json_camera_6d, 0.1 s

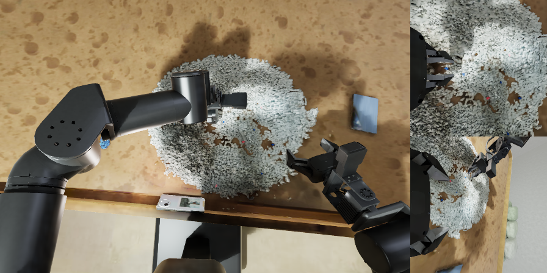R 295 22 607, -23 -64 73, 96 -26 8, 107. L 35 -80 763, 22 18 96, -3 98 -18, 29. Camera 762, 1 -19 -98
{"right": {"position": [0.295, 0.022, 0.607], "rotation": [-0.139, -0.725, -0.674, 0.962, -0.259, 0.081], "gripper": 0.107}, "left": {"position": [0.035, -0.080, 0.763], "rotation": [0.975, -0.007, -0.222, -0.033, 0.984, -0.176], "gripper": 0.029}}

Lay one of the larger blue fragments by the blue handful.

{"right": {"position": [0.294, 0.022, 0.607], "rotation": [-0.139, -0.726, -0.674, 0.962, -0.259, 0.081], "gripper": 0.107}, "left": {"position": [0.032, -0.079, 0.767], "rotation": [0.975, -0.009, -0.223, -0.031, 0.984, -0.176], "gripper": 0.020}}
